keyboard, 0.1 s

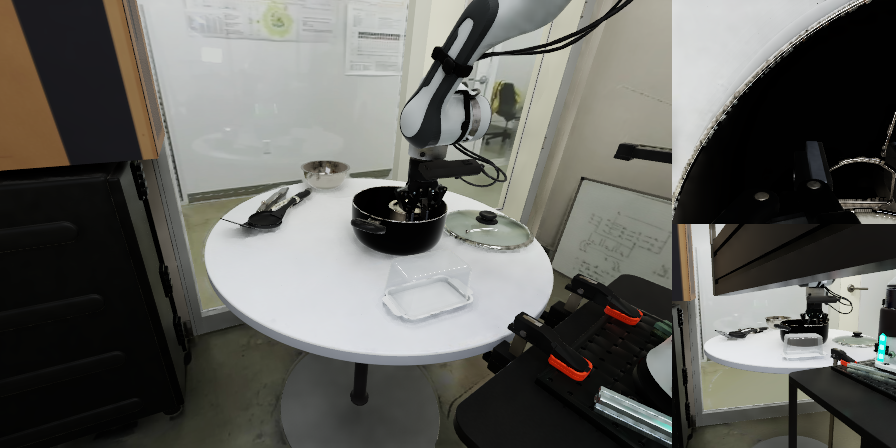R 216 361 761, 0 100 0, -95 -1 -30, 36. Camera 423, 1 44 90, 100 -2 0

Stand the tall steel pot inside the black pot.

> x30
